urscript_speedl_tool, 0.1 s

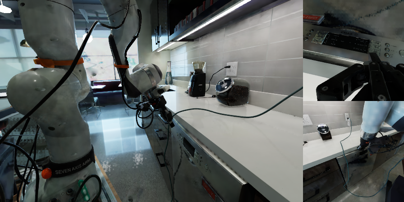R 94 282 676, 47 88 -10, -23 23 95, 0. Camera 278, -1 21 98, 100 5 0

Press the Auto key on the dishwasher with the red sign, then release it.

speedl(in_tool([0.011, 0.011, 0.028, -0.02, -0.06, -0.01]), a=5)
rq_move(255)
